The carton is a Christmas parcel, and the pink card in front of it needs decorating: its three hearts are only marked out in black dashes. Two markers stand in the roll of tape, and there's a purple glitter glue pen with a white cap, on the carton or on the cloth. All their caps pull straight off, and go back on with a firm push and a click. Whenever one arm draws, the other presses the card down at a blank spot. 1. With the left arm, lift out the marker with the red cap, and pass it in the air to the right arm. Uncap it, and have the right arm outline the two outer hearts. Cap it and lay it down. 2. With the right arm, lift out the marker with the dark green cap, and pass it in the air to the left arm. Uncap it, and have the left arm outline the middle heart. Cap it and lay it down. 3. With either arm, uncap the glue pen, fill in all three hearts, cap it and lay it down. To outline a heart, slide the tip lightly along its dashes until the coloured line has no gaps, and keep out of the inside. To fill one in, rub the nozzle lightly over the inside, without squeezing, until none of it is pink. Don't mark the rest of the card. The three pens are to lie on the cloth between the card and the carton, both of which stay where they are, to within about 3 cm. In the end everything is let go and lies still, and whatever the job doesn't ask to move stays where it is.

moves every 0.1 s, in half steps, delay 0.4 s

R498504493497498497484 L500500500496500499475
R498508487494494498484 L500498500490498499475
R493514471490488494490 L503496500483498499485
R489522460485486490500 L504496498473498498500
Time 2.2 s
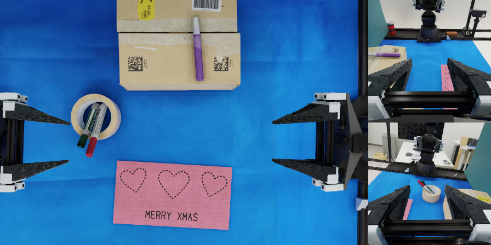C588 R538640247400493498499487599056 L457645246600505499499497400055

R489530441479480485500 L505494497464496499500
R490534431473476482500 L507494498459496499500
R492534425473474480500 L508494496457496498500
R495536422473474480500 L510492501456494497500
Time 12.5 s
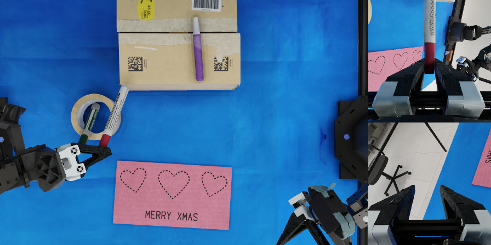C588 R549671192428535440465557575040 L470667242582551528550414510011

R459500549477536483500 L544492500544524500490
R456500555476538482500 L543496499544524500490
R458500556476538482500 L541500498544524500490
R460502557474538484500 L539504494543524502490
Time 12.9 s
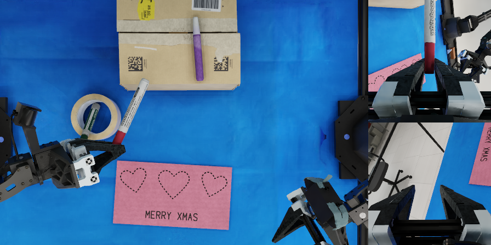C588 R547672195425535444475563574040 L477665244586542529548415481011

R464504558474538484500 L539508494544524503490
R465502560473538485500 L539510491543526505490
R467500561473538485500 L536514491540526505490
R468502562473538485500 L536516491540526505490
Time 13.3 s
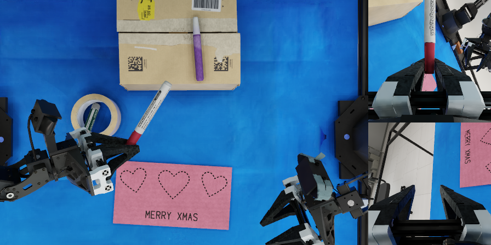C588 R540672204418537456497574568040 L483666244589536527545424454011

R471504562472538487500 L535522490540526505490
R475506560472538487500 L532528487540528508490
R478506563472538490500 L529530488539528509490
R480506561472538490500 L527534489538528508490
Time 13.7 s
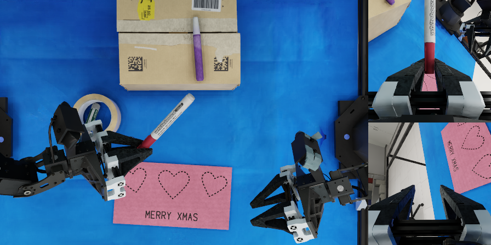C588 R535673214413539469518582554040 L489670243591534522539440430011

R483506564472538490500 L525538489538528508490
R483506564472538492500 L523544488536530510490
R482508558474536494500 L520546488533530510490
R479510553475532495500 L517550489533530510490
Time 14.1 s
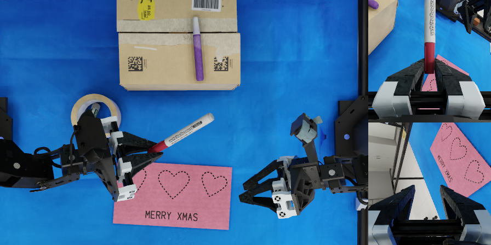C588 R531675224411542482535587534040 L493676242592536515529461413011

R471512541483524496500 L513554490532532511490
R463514532488516498500 L510556488531532513490
R472508518494510500500 L508534494520520507490
R469510508 L505512497510510501490
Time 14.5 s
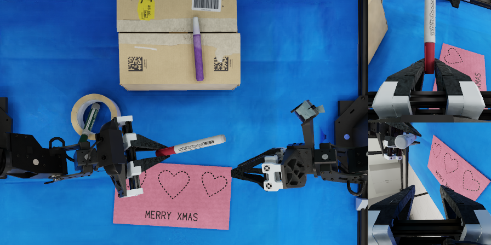C588 R528677233411545495545589511040 L496686240591541507515483403011

R466512503 L505494497
R463512503 L506488500
R476504506 L506488500
R481502505 L506488500
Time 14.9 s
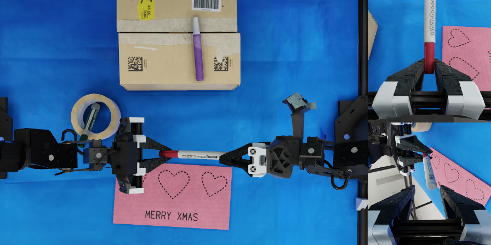C588 R523680238412547501547588500040 L497696239588548499500499400011

R482502503 L506490500
R482504503 L503492500
R482502506 L503494500
R482502506 L500496500
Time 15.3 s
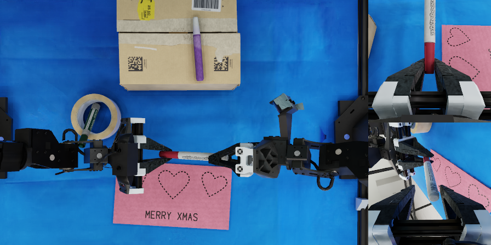C588 R518682238412547501547588500040 L497696239588548499499500400011

R483502504 L500496500
R483500504 L500496500
R489498504
R495496506
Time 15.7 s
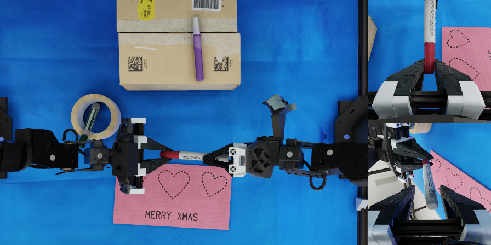C588 R515684238412547501547588500040 L498695239588547499499500400011

R499494504
R498492506
R497492503
R499494504
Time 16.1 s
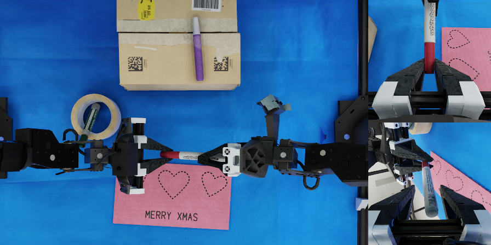C588 R514685238412547501547588500040 L498695239588547499499500400011

R499494502
R499494502
R499496502
R499496502
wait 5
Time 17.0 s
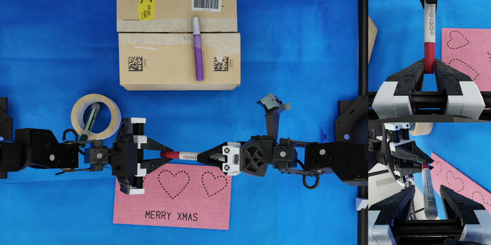C588 R513684238412547501547588500040 L498695239589546499499500400011

R497500500
R496502499500500503500
R490506499500500506500
R487512500502500507500
R489514501
R492514501502502504500
R490516502500502506500
R493512499
R497510500
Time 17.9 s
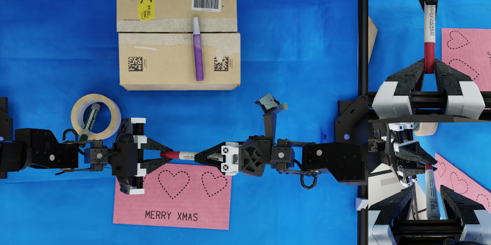C588 R511684238410543501543590500040 L498695239589546499499500400011

R500510497501500498460
R500508500501500498460
R501508498501500498473
R501506498501500498485
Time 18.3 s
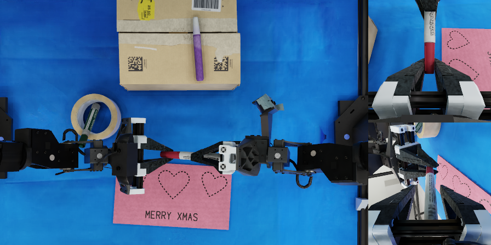C588 R510685239408539503539592499040 L498695239589546499499500400011

R501506498501500498485
R501504498501500498485
R501504498
R500504500
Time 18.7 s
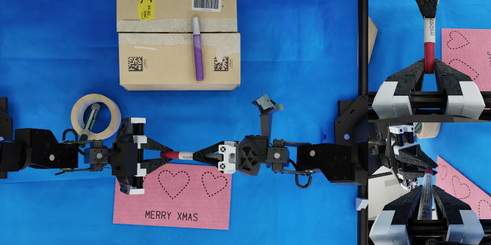C588 R510686239408539503539592499015 L498694239589546499499500400011

R501504498
R501504498
R501504498
hold
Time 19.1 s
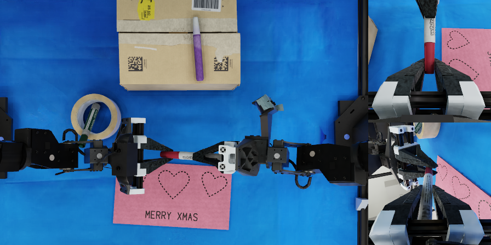C588 R510686239408539503539592499015 L498695239589546499499499400011

R506500500
R508498499
R517494499
R527490499
R538484498
R547480497
R554478498
R557476498
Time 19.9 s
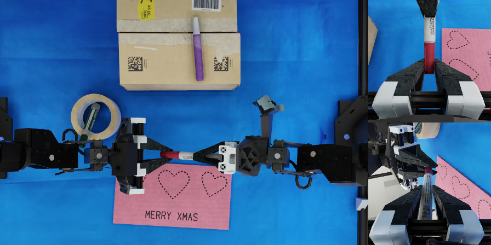C588 R510685239408540504540592499015 L498694239589546499499500400011

R557478498
R554482498 L500500497
R544488498 L502498488502498501490
R534494500 L501498480503496500490
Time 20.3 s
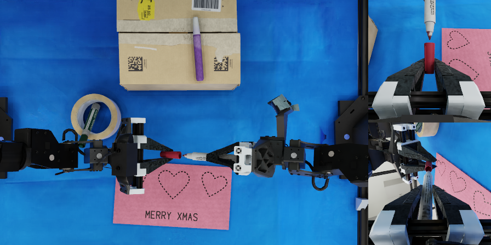C588 R517682239408540503540592500015 L498694239589546499499500400011

R517498499 L501494462505496497490
R505500497 L498492449505494497490
R486502486498494496490 L492496441507492498490
R469500474495490493490 L486500439509490502490
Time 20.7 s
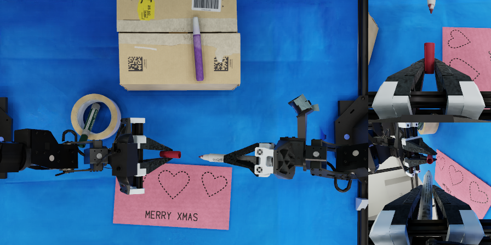C588 R525678238408540503540592500015 L498695238588547500500500400011

R448492462492488491490 L480506444509490505490
R434490457492486488490 L476510448506490508490
R440490465492488491490 L477510462505492507490
R439492467493490489490 L474512462506494508490
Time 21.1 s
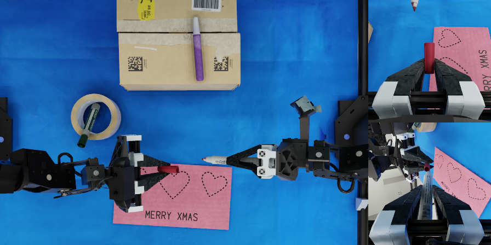C588 R525679236409542501542591500015 L496695230588547505503505400011

R432492466493488486490 L468514463507494511490
R432492463493488486490 L467516462507494511490
R428494468496488483490 L459518458507496514490
R424496470497488482490 L454522459508496515491
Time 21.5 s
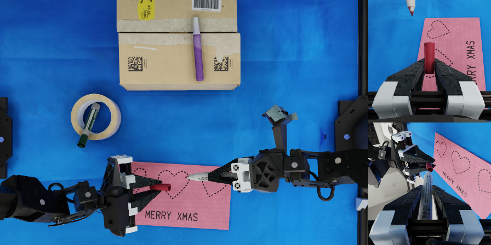C588 R516678229413548491549587500015 L492696222586550512507511401011

R427496475497490482490 L454522461508496515491
R425500481500490479490 L451526462507496516491
R422504484502490476490 L449528465506498518491
R430504490504492480490 L455526470506498515491
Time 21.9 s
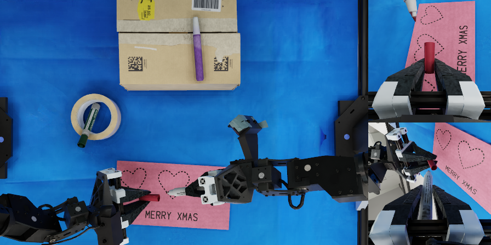C588 R505679221420557482558581502015 L485699215581556517509517402011

R431508502505496478490 L464528475505498512491
R426512511506498474490 L470532480504498511491
R439506514507500480490 L479526485504500508491
R444508526511504478490 L488524490
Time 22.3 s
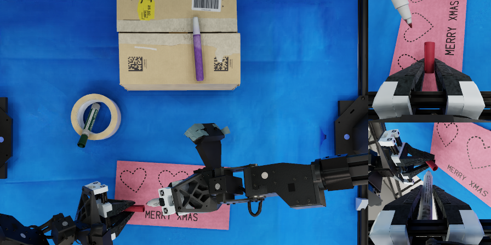C588 R493682217431569477569572507015 L476704209575563521508522403011

R446506530511506478490 L495524493
R454504529510504482490 L498520496
R463500532509506486490 L498516496
R469498531507508488490 L495516496
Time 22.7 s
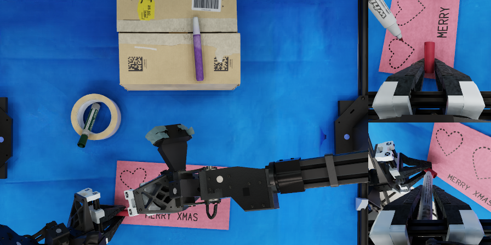C588 R482687217444580479580559512015 L471709206570568523507525403011

R473496529508510491490 L493516496
R475492526505508494490 L491518498
R482482519503506500490 L491516498
R486482517502506501490 L491518498
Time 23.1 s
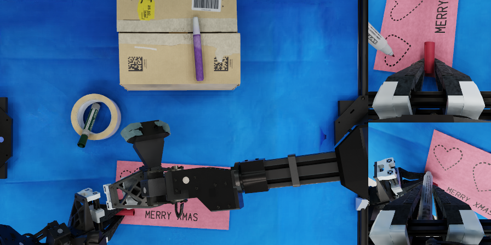C588 R476692221456589485588546515015 L470712206570567523508525404011

R487484515502506501490 L491518498
R488486514502506501490 L491516498
R490486512500506503490 L491516498
R487486512502506504490 L490516499
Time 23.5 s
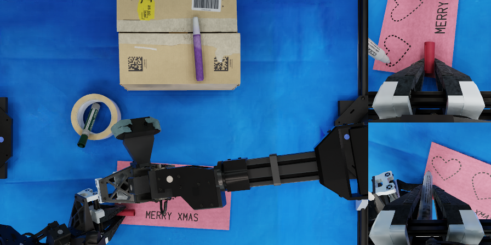C588 R473695223462592489591540515015 L471712206571566523509525404011

R487482512502506504490 L490516499
R488478511500506506490 L490516499
R489474509499504504490 L490516499
R491472508498504506490 L490516499
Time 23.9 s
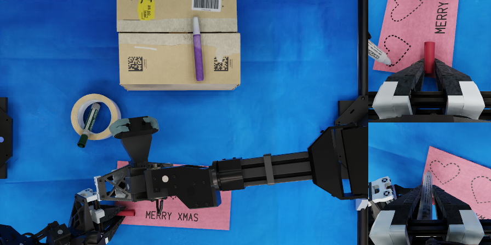C588 R473698224464593491592537515015 L471712206572566523509525404011

R492472509498504506490 L490518499
R492472509499504507490 L491516498
R492470506499504507490 L490516499
R493474502 L490516499
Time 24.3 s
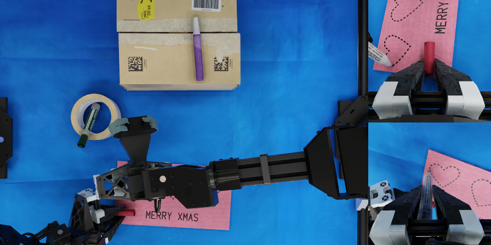C588 R472699225465593492592536514015 L471712206572566523509525404011

R496478502 L490516499
R497484500 L490516499
R498492499 L490516499
L490516499
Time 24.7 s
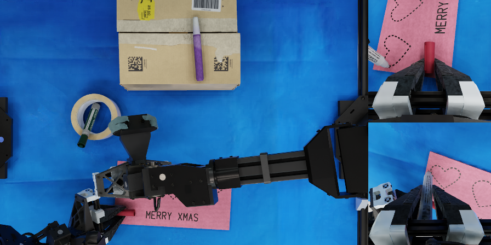C588 R472698226464593492592537513015 L471712206572566523509525404011

L490516499
L490518499502502504491
R504516501 L490516499
R506532502 L491516498
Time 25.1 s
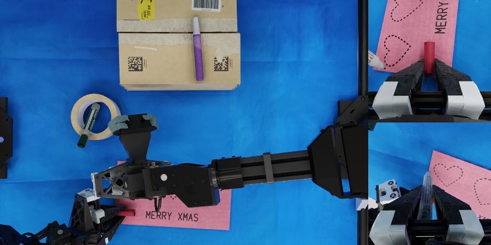C588 R471696226462592492591539512015 L471712206572566523509525404011

R510538501 L490516499500502506491
R515538497 L490516499
R519534493502498494490 L490516499500502506491
R523528488502496494490 L490518499500504506491
R521522478501494496490 L490518499500504506491
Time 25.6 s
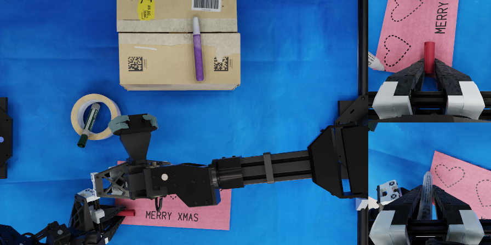C588 R471697226460591492591541512015 L471712206572566524509525404011

R517516467501492496490 L490516499500502506491
R524516460500492494490 L490516499
R532516459500492494490 L490516499500502506491
R537518463500492494490 L490516499
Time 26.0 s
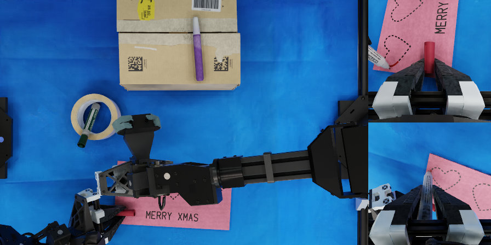C588 R472700226460591493591540512015 L471712206572566523508525404011

R540518465501492496490 L489518501
R540518468501492496490 L490516499
R539516470501492496490 L489518501500502506491
R536518478501494496490 L490516499500502506491
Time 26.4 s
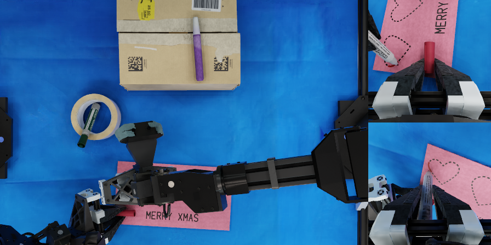C588 R474700222461592491590540515015 L471712205572566523508525404011

R533516486501496496490 L489518501500502506491
R530518499 L489518501500502506491
R526516509501500496490 L489518501500502506491
R527516520501502496490 L490516499
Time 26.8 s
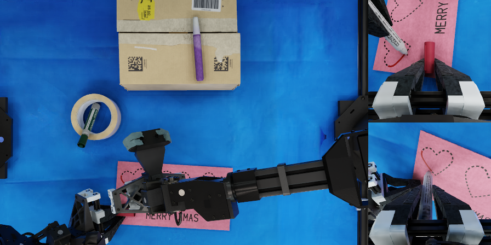C588 R479700218461591490590540518015 L471712205572566523508525404011

R527516530501504496490 L490516499
R526518538501506496490 L490516499
R525518539501508496490 L489518501500502506491
R526518538500506494490 L489518501500502506491
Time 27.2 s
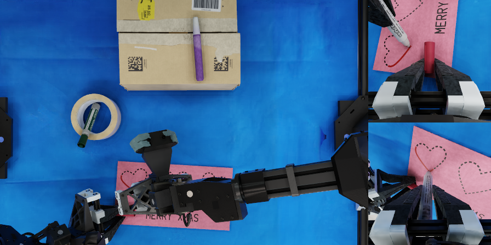C588 R482700218461591490590540518015 L471712205572566523508525404011

R527518533500506494490 L490516499500502506491
R525518532501506496490 L490516499500502506491
R524520528501504496490 L490516499500502506491
R519520524501504496490 L489518501500502506491
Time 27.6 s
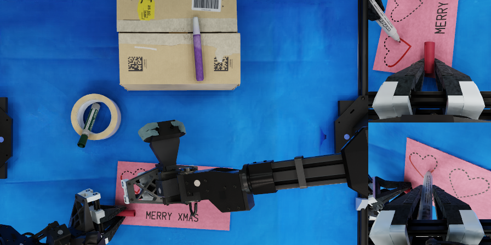C588 R485700223460591491590540515015 L471712205572566523508525404011

R513518522500504494490 L489518501500502506491
R509496508501500493490 L490516499500502506491
R505474494501498493490 L490516499500502506491
R476468482501496496490 L490516499500502506491
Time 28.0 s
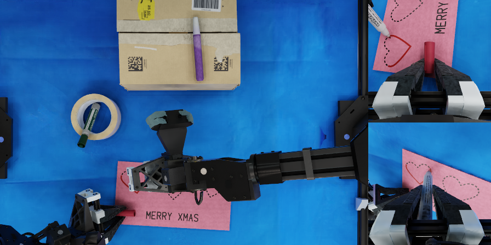C588 R487700229460591493591541511015 L471712205572566523508525404011

R454478474 L489518501500502506491
R461498475501494498490 L489518501500502506491
R465520476501494496490 L490516499500502506491
R466526479500496494490 L490516499500502506491
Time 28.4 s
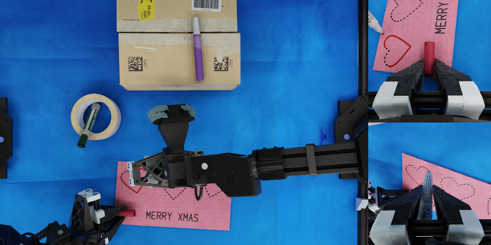C588 R487696231461592493591539510015 L471712205572566523508525404011

R468530479501496493490 L490516499500502506491
R476528482502496494490 L489518501500502506491
R481530482502496494490 L489518501500502506491
R486528483501496496490 L490516499500502506491
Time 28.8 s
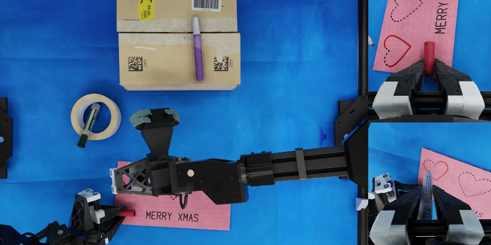C588 R479691228459591492590541511015 L471712205572566523508525404011

R489530483500496494490 L490516499500502506491
R489530485500496494490 L490516499500502506491
R487532484501496493490 L489518501500502506491
R489530485502496494490 L489518501500502506491
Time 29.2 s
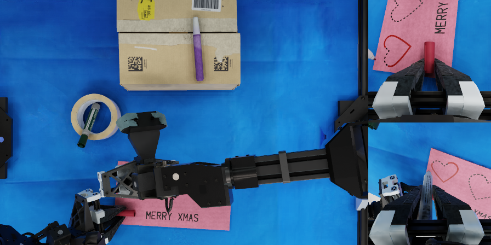C588 R474692227460591492591541512015 L471712205572566523508525404011

R496528486501496496490 L490516499500502506491
R500526487 L490516499500502506491
R502524488 L490516499500502506491
R505526488501496496490 L489518501500502506491
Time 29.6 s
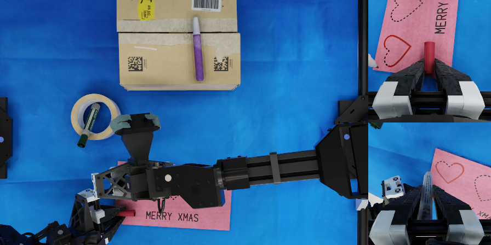C588 R471693226460591492591541512015 L471712205572566523508525404011

R505526488501496496490 L489518501500502506491
R505526488502496494490 L490516499500502506491
R503522490501498496490 L490516499500502506491
R502512494 L490516499500502506491
R501504498 L489518501500502506491
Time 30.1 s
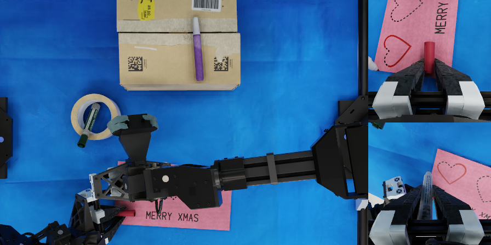C588 R471693226460591492591541512015 L471712205572566523508525404011

L489518501500502506491
L490516499500502506491
L490516499500502506491
L490516499500502506491
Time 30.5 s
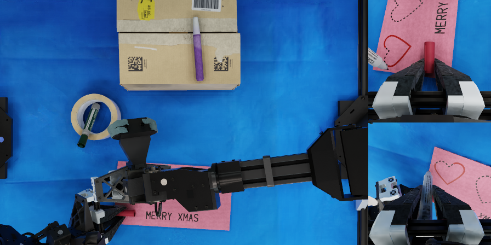C588 R471696224462592492591539513015 L471712205572566523508525404011

R504516501 L489518501500502506491
R509530502 L489518501500502506491
R510532506 L490516499500502506491
R511530509 L490516499500502506491
R513520519500502497490 L490516499500502506491
R515516526501504496490 L489518501500502506491
R512508536500508497490 L489518501500502506491
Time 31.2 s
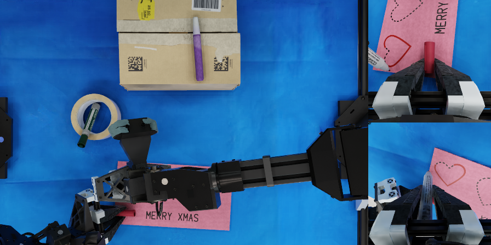C588 R471698224461592492591540513015 L471712205572566523508525404011

R507508545501510496490 L490516499500502506491
R517508548501508496490 L490516499500502506491
R528508547501508496490 L490516499500502506491
R537506537501506496490 L489518501500502506491
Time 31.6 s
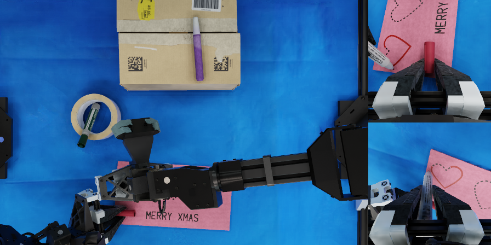C588 R472700224460591492590541513015 L471712205572566523508525404011

R543508518 L489518501500502506491
R542508506500500494490 L490516499500502506491
R538508498 L490516499500502506491
R531508500 L490516499500502506491
